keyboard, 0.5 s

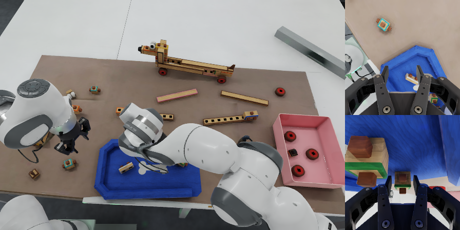R 50 950 329, 63 70 -34, 49 0 87, 47. L -331 772 327, 0 100 -1, 49 1 87, 58. Camera 975, 2 86 51, 100 -2 0

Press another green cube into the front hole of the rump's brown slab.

-
